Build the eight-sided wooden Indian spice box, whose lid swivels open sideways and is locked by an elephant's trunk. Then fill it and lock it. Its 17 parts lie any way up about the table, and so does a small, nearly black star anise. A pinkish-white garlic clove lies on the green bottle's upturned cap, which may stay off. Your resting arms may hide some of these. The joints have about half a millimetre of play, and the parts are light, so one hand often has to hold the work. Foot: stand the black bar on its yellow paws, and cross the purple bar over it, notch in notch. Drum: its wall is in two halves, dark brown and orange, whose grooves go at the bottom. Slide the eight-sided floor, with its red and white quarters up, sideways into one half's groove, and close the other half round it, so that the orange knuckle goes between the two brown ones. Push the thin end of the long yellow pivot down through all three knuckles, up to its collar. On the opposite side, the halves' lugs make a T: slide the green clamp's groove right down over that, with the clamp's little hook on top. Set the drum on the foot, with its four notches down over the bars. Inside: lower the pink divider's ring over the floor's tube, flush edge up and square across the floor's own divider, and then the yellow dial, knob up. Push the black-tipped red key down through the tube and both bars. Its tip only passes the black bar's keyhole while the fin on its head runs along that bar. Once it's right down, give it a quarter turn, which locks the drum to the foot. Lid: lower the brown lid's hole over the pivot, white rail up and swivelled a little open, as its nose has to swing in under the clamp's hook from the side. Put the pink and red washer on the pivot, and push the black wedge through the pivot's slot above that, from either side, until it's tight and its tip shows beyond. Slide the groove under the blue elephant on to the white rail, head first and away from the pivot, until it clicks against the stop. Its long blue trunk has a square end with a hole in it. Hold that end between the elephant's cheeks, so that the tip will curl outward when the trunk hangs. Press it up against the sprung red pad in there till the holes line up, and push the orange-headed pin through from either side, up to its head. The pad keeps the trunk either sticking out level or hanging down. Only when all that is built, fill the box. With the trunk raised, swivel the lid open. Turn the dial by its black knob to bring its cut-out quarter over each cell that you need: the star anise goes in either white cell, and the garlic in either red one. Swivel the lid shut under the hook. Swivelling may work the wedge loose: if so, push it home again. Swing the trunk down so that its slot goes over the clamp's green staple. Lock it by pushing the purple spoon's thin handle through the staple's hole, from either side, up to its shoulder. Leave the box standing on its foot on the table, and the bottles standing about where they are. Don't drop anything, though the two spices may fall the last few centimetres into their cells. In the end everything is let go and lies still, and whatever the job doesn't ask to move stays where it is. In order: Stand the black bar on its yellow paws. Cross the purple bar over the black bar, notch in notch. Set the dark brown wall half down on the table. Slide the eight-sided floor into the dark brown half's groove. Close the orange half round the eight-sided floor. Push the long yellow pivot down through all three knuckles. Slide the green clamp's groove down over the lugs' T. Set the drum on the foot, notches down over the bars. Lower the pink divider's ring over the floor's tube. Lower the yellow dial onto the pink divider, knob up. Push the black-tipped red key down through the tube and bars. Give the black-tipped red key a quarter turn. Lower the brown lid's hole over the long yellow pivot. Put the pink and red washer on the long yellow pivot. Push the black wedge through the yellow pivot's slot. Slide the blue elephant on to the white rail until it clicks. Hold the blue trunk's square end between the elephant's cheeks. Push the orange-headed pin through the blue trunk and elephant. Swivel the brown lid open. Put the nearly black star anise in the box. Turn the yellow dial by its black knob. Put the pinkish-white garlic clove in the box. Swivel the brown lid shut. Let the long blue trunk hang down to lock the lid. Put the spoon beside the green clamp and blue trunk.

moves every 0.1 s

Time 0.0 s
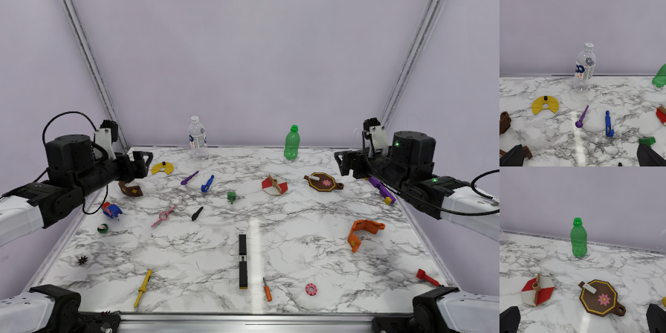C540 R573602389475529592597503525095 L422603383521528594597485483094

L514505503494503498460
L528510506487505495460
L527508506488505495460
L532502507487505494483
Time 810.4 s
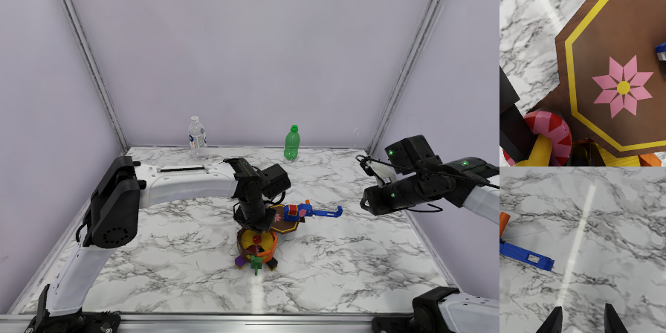C540 R579622359486585551596499528029 L509650356516597518587495450017

L512494491505529503500
L511494491504525502500
L510494491503521502500
L511494491502518501500
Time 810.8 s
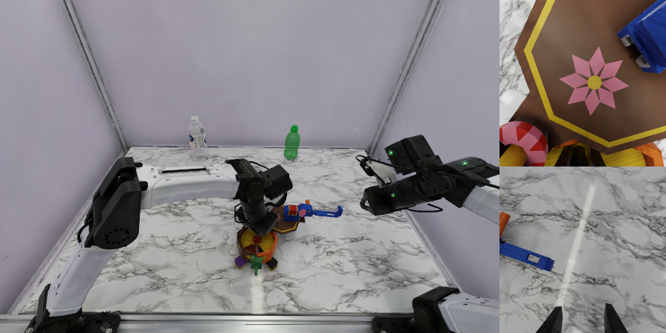C540 R579622359486585551596499528029 L510650356516597518575500434017

L511493491502517501500
L511494490502516501500
L510493491501513500500
L509494491501510499500
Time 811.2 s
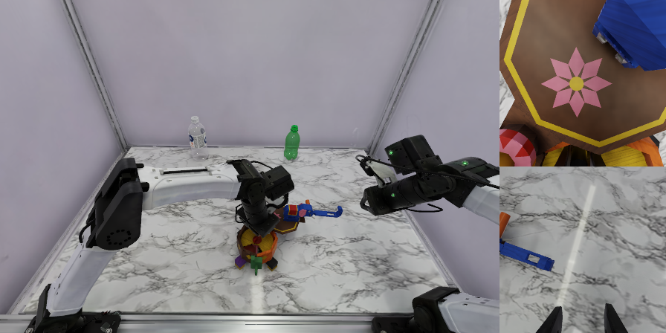C540 R579622359486585551596499528029 L510650355516597518568502427017

L509494492500507499500
L508494492500506499500
L508494492500505499500
L508494492500505498500
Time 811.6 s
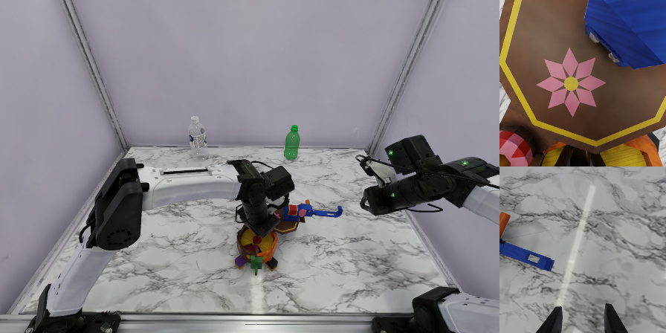C540 R579622359486585551596499528029 L511650355516597518566503425017

L508494493500504498500
L505495496
L504495499
L502496500
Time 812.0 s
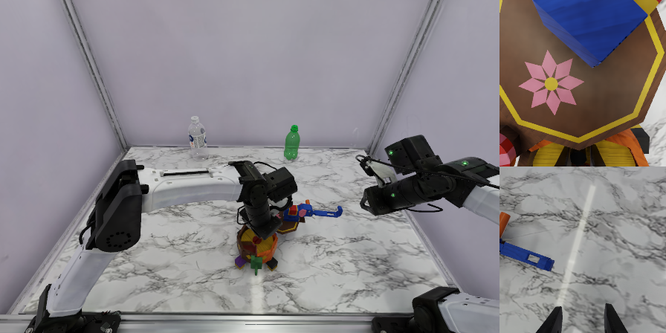C540 R579622359486585551596499528029 L512649353517597518563503423017

L501497500
hold
hold
hold
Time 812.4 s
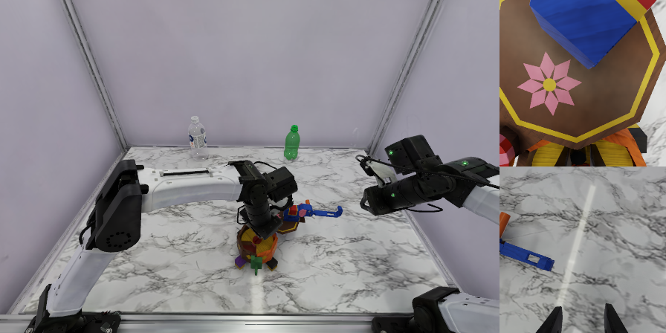C540 R579622359486585551596499528029 L513649353518597518563502423017

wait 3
L499499501499497500500
L498499503499493499500
L497493502499494499500
L497488500499495499500
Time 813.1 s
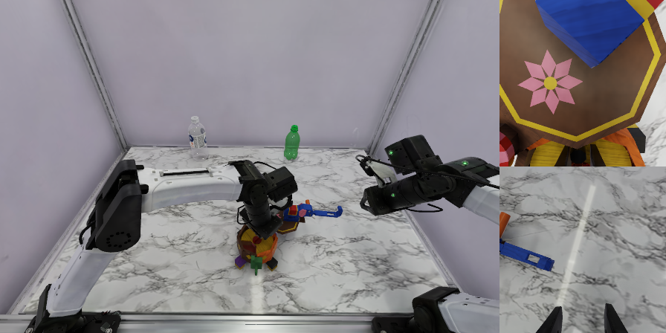C540 R579622359486585551596499528029 L513649353517597517565502424017

L496480498499497499500
L496471496
L486464503501499500500
L477458510502500501500
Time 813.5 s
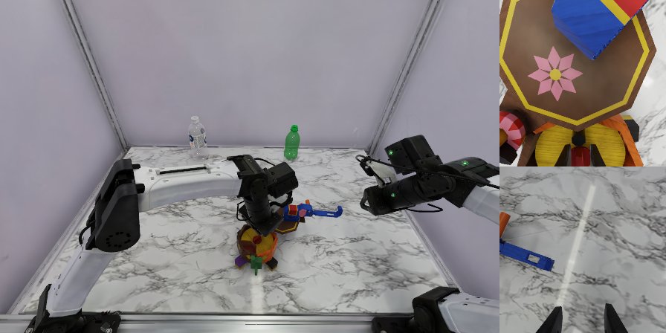C540 R579622359486585551596499528029 L512644352517597516565501424017

L466464520504503503500
L459470531505504504500
L455480538506506505500
L463491529505505505500
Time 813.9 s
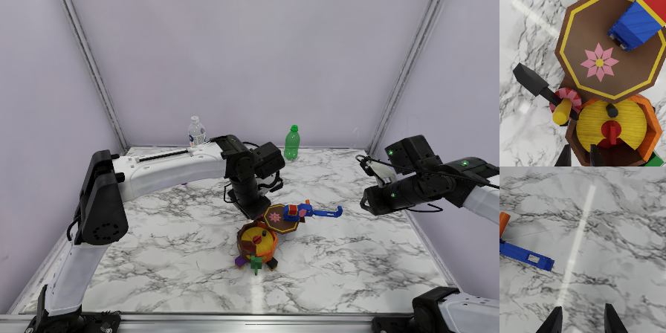C540 R579622359486585551596499528029 L503636360517597518563504422017

L462499524504506507500
L461501523504508508500
L456499528505508508500
L463496526505506506500
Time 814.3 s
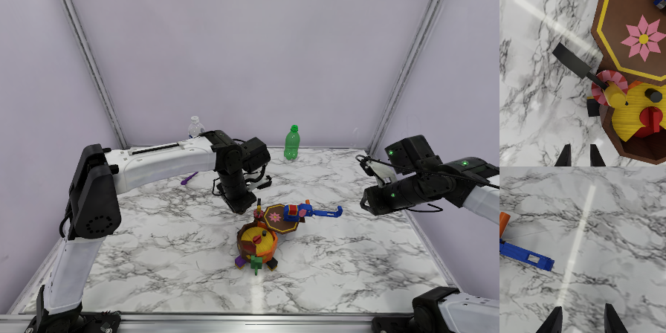C540 R579622359486585551596499528029 L494637365512598518557508418017

L461495526506506506511
L460496524505508506511
L454499525505509508508
L463497523505506506500
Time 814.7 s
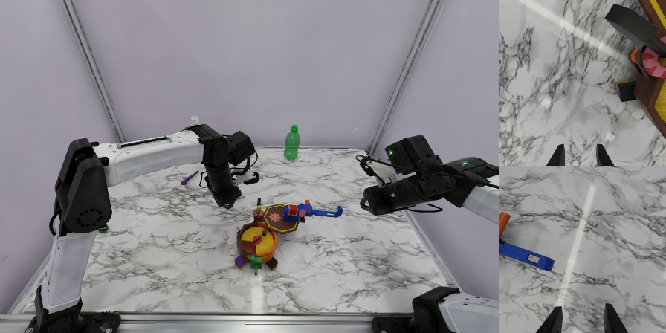C540 R579622359486585551596499528029 L484637371508598519550512415027

L461498523505506506500
L460499520505508506500
L452500520504509508500
L460498519504506506500
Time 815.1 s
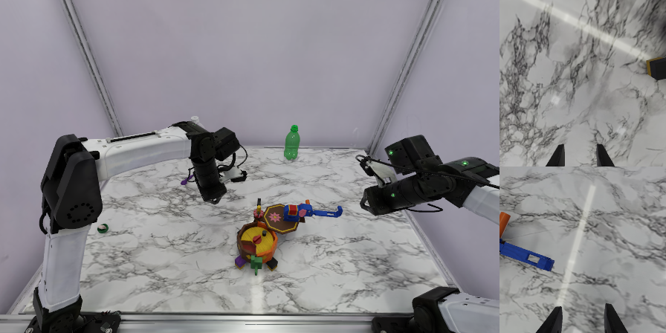C540 R579622359486585551596499528029 L473638376504598519544516411027

L460498518505507506500
L458500515504508507500
L450502514503509508500
L459499514503506507500
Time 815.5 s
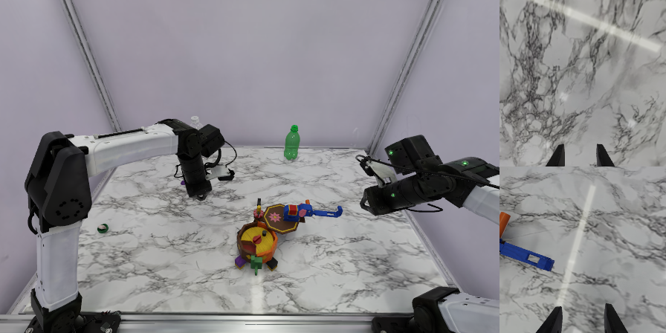C540 R579622359486585551596499528029 L462638380501598520537518409027

L458500513503507507500
L457502510502509508500
L449504508501510509500
L457502507502507507500
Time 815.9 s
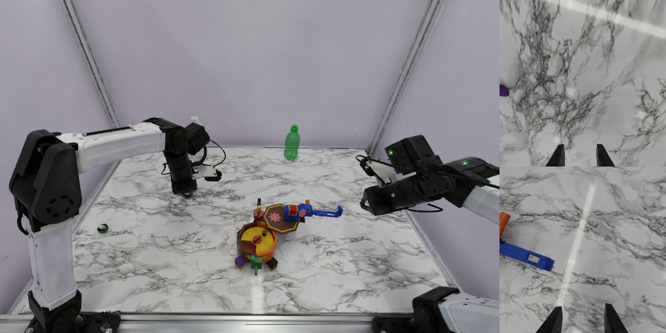C540 R579622359486585551596499528029 L451639382497598520529520406027

L457501506502507507500
L457502503501509508500
L449505502500510509500
L457504503500507507500
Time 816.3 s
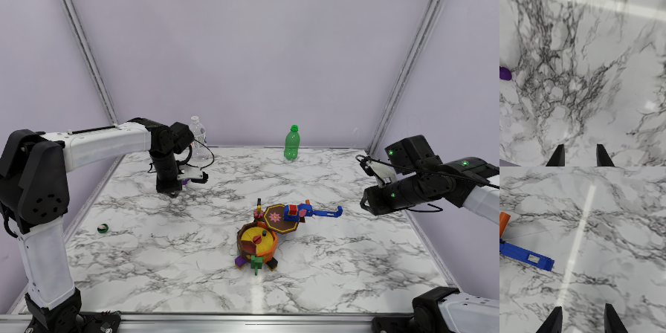C540 R579622359486585551596499528029 L440640383493598519521520404027

L456504500500507508500
L457504498499509508500
L449507494498510509500
L457504496499507507500
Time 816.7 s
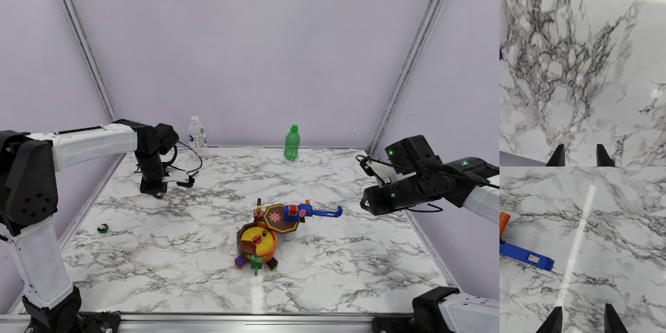C540 R579622359486585551596499528029 L429641383489598518512519403027

L457505494498508508500
L458506491498509508500
L450509487496510509500
L458507489497507508500
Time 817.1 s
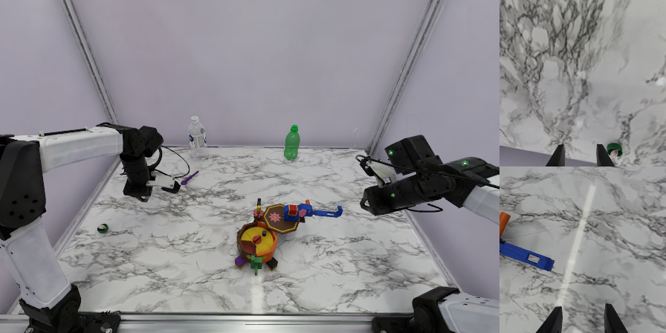C540 R579622359486585551596499528029 L417643380486598516504517401027

L459506488497508508500
L459507486496510508500
L452510480494511508500
L459507484495508507500
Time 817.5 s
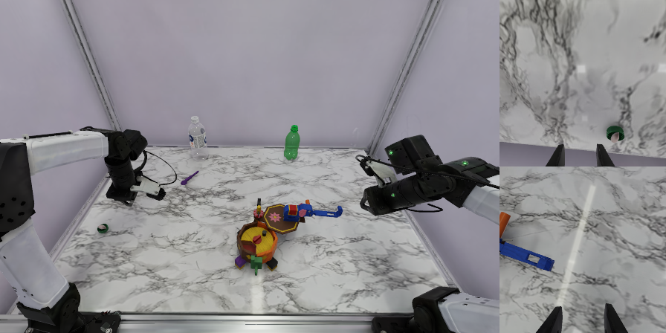C540 R579622359486585551596499528029 L407644377483598514496513401027

L461508481495509507500
L465509479495510507500
L462511476494509507500
L463509478494508507500
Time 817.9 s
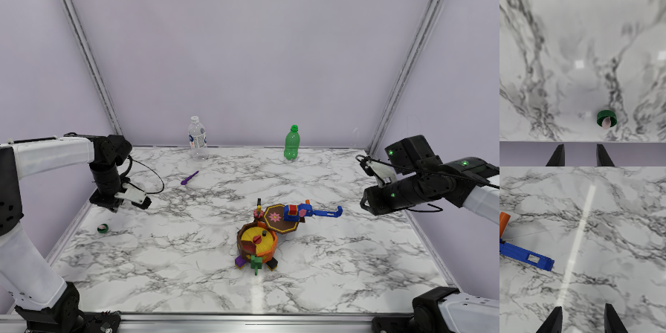C540 R579622359486585551596499528029 L398646372480597511487509401027

L474506485495506505500
L479508486496505505500
L482510486496504504500
L481512484496503504500
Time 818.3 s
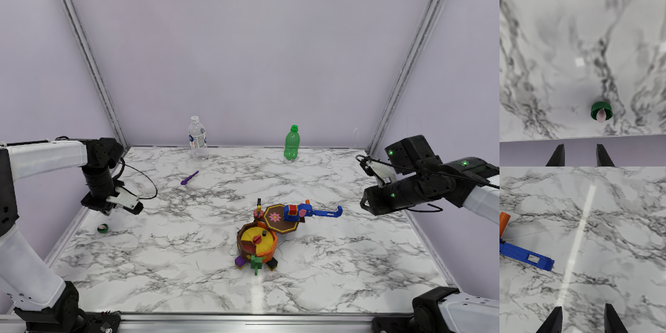C540 R579622359486585551596499528029 L393648370479597510481506402027

L481511485496502504500
L482510487497502504500
L484509488497502504500
L484508488497501503500
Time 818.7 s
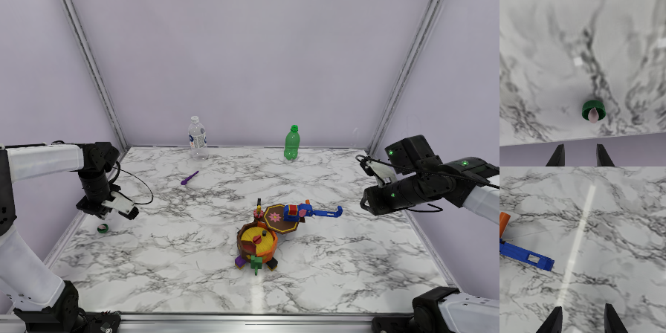C540 R579622359486585551596499528029 L391650368478597509479504402027

L484508488497501503500
L486507488497501503500
L489506488497500503500
L491505490497500503500
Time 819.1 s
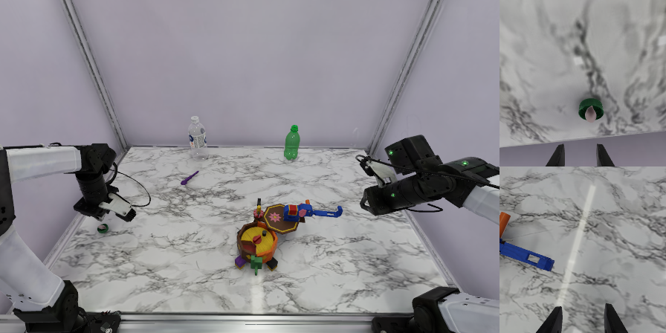C540 R579622359486585551596499528029 L389651368478597509477503403027

L491504490498499503500
L492505490498499503500
L492505490497498503500
L493504491497498502500
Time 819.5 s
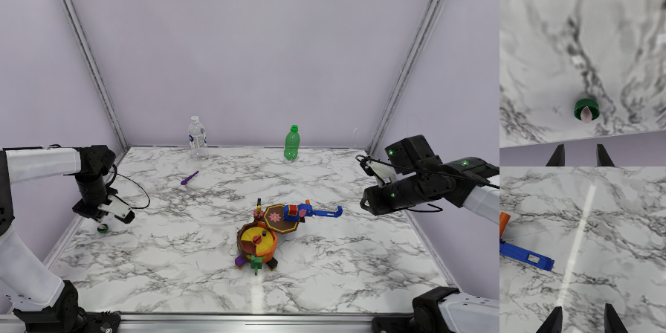C540 R579622359486585551596499528029 L388651367476597508477503403027

L494502494
L497502495
L499501496
L501500498
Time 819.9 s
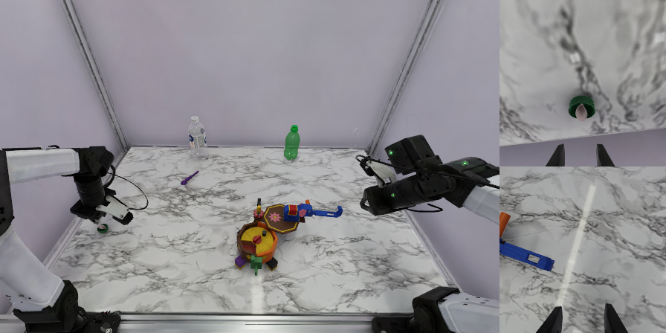C540 R579622359486585551596499528029 L387652366475597507478501402027

L501500498
hold
hold
hold
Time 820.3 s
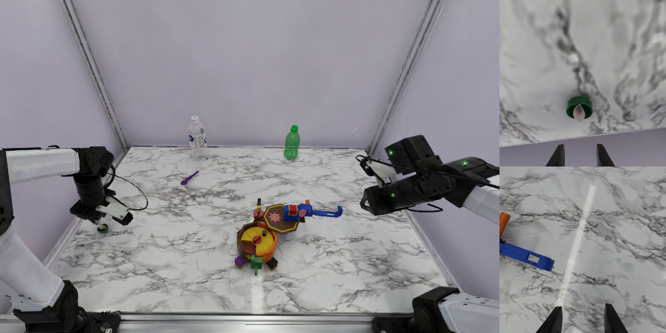C540 R579622359486585551596499528029 L387652365475597506478501402027

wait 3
L498508502500497500500
L497514503500493500500
L495519503500491501500
L495521503499491501500
